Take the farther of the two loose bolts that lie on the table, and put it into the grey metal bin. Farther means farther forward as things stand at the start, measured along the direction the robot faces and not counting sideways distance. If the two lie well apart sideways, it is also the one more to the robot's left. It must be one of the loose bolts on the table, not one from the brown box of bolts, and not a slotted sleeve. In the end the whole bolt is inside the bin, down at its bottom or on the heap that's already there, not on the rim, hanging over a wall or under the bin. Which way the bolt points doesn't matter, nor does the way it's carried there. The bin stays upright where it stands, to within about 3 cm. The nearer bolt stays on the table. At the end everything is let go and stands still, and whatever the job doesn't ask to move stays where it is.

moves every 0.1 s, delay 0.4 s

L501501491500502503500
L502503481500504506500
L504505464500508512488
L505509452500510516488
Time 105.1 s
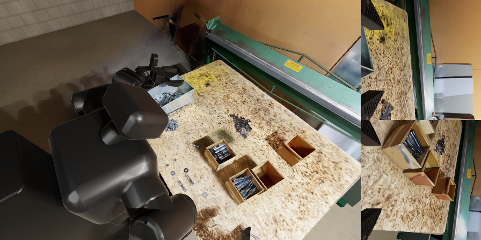C553 R577683255541557571586500450108e464659211 L505656444589530534537498407108e408680367

L506509448502510515479
L506510449501510514484
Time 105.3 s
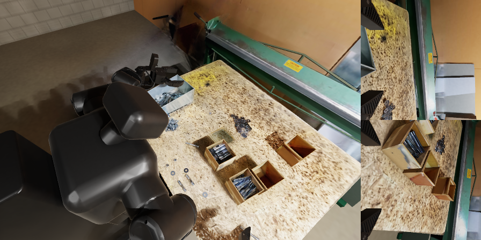C553 R577683255541557571586500450108e464659211 L505656442589532533535499406108e407679368

L504509460501508511486
L503505473501506508492
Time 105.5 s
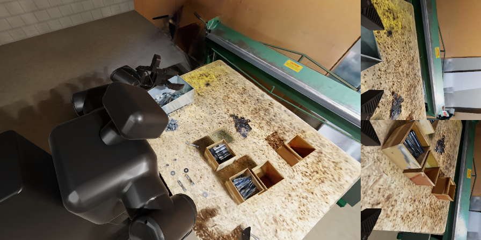C553 R577683255541557571586500450108e464659211 L506658435587541528530501405104e404678372

L501508476500504508490e477468541
L499508479500502510493e480459551
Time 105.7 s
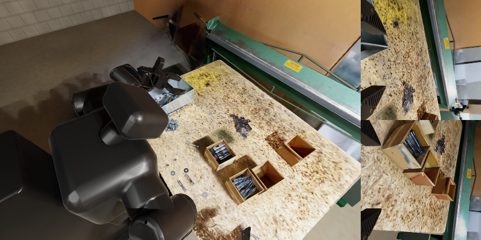C553 R577683255541557571586500450108e464659211 L507661424584550522523505403092e402675377

L498510469500504513486e487453557
L498512457500507516489e498450559
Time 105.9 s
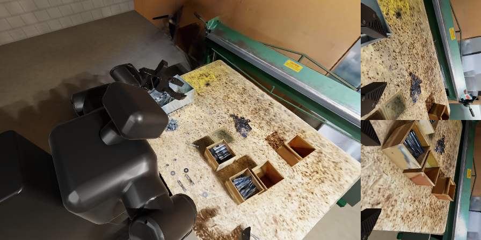C553 R577683255541557571586500450108e464659211 L508662418582554519518507402085e402674380

L498517446500509519482e501438565
L497523439500511522487e506425568
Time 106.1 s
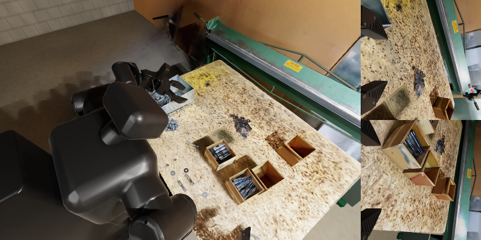C553 R577683255541557571586500450108e464659211 L509665412580558515513507401079e398670386

L495533437500512525484e521423565
L493542442501511527490e542443550
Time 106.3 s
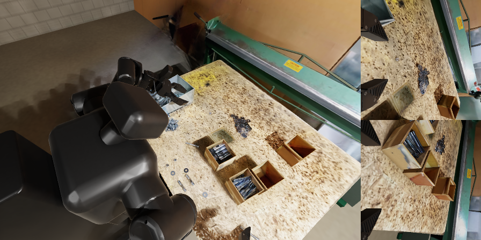C553 R577683255541557571586500450108e464659211 L510667408578562513510508401072e397665392

L495549444501511528494e565469531
L499552441502513528500e581486518
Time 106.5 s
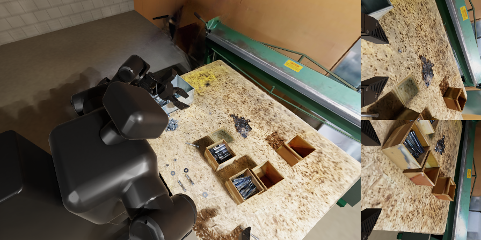C553 R577683255541557571586500450108e464659211 L512668399574567508503509400063e398657401

L503553446502515527500e586492508
L505553452503516526500e584492499
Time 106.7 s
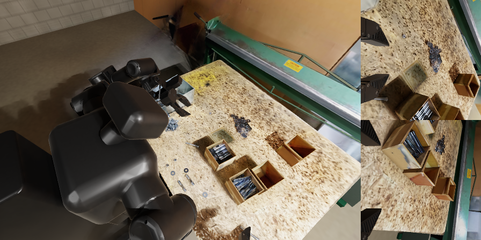C553 R577683255541557571586500450108e464659211 L512672388566575503494509401054e402646411

L506544469503513520500e566491495
L506534483502508514500
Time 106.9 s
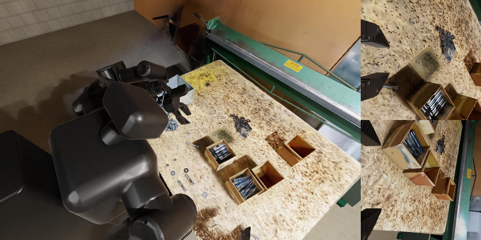C553 R577683255541557571586500450108e464659211 L512680378554584499487507401051e412642416

L504521493501503507500
L502513495
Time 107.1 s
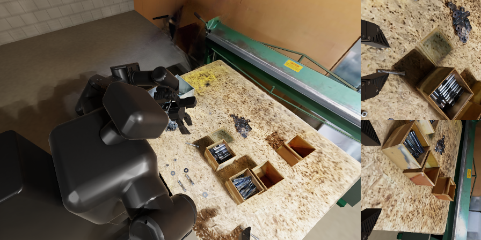C553 R577683255541557571586500450108e464659211 L513689367538592494476503403051e427641417

L501506499e502495502
L500503498e501493503
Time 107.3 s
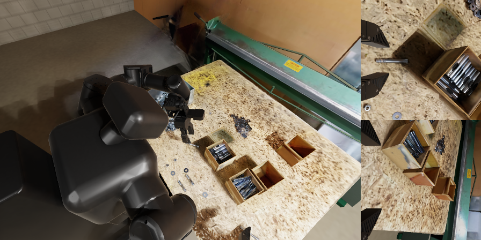C553 R577683255541557571586500450108e464659211 L513696361528596492469501405051e438640416

hold
hold
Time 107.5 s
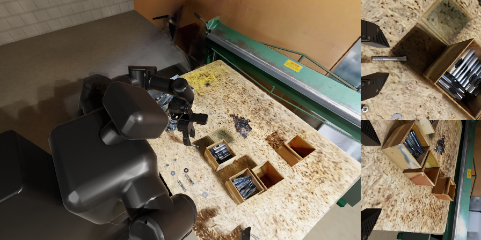C553 R577683255541557571586500450108e464659211 L515701360522597493466501406051e443640414

hold
hold
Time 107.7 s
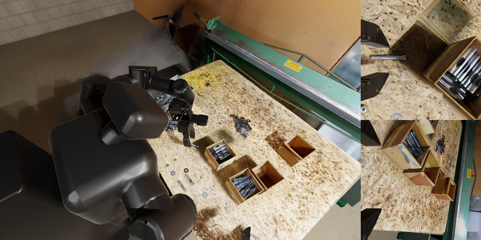C553 R577683255541557571586500450108e464659211 L515702359522597492466500406051e444640414

L501501501
L502502501
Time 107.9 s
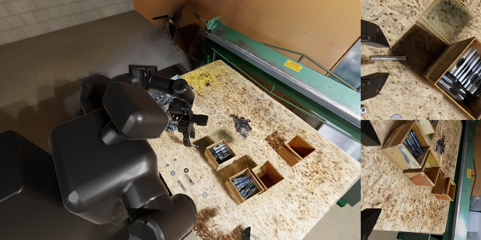C553 R577683255541557571586500450108e464659211 L515702359522597492466500406051e444639415

L502504501500500500494
L503506500500500500494e502494502
L503507500500500500490e502493503
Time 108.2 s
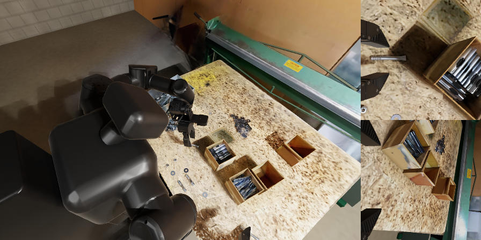C553 R577683255541557571586500450108e464659211 L515702359522597492466500406051e444639415

L502506502501500500493
L501506500501500500489
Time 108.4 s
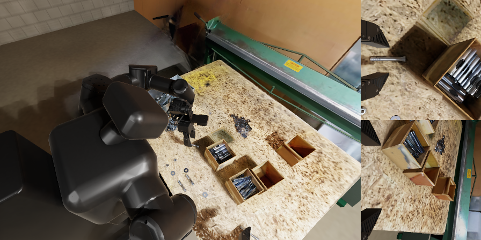C553 R577683255541557571586500450108e464659211 L515703360522597493466500406051e444639415

L502507500500500500492
L501508499500500501493
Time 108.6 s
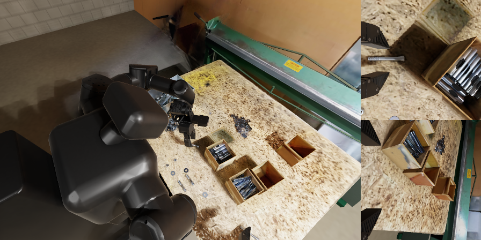C553 R577683255541557571586500450108e464659211 L516704359522597492466500406047e444638415

L501507500e501494502
L500507500e501492503
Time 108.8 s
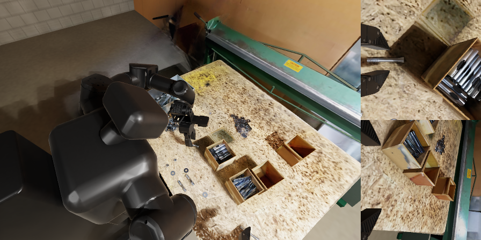C553 R577683255541557571586500450108e464659211 L517705360522597493466501406040e444638415

L500507502
L499506500
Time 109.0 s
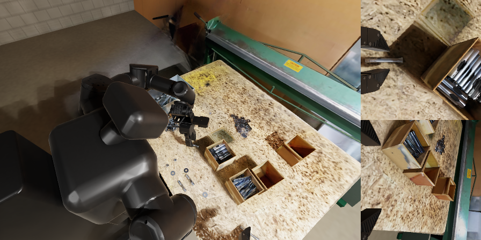C553 R577683255541557571586500450108e464659211 L517707360522597493466501406035e445638415

L500505499
L499505499
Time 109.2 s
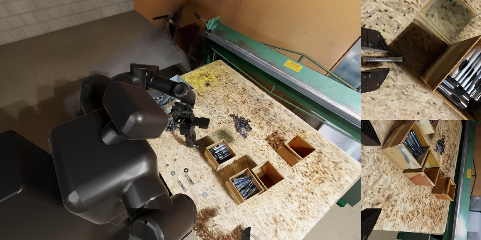C553 R577683255541557571586500450108e464659211 L517708360522597493466501406033e445637415

L499504499e499495503
L500504499e499494503
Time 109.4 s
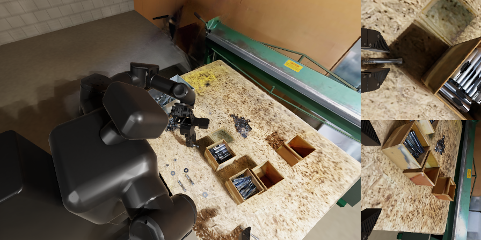C553 R577683255541557571586500450108e464659211 L517709360522597494466501406033e445637415

L500503501
L499504500
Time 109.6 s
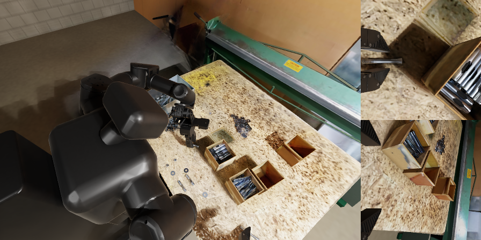C553 R577683255541557571586500450108e464659211 L517710360522597494466502406033e445637415

L500500500
hold
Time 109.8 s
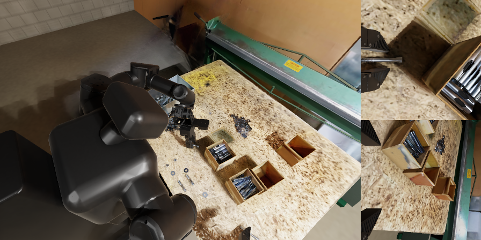C553 R577683255541557571586500450108e464659211 L517711360521597493466501406033e445637415

hold
hold
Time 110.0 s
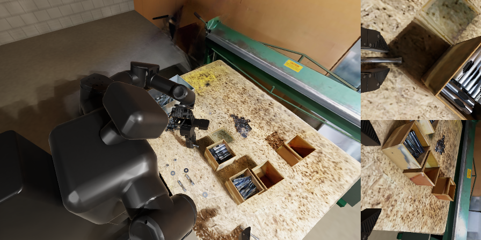C553 R577683255541557571586500450108e464659211 L518711360522597493466501406033e445636416

L500500500500500500467
L500500500500500500467
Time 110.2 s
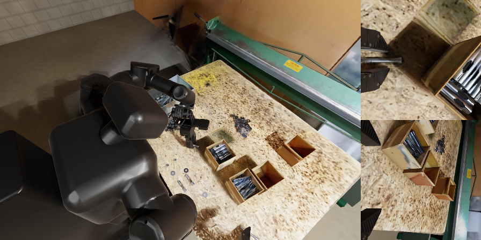C553 R577683255541557571586500450108e464659211 L518711360522597493466501406033e445636416

L501500501500500500476
L500500502500500500489
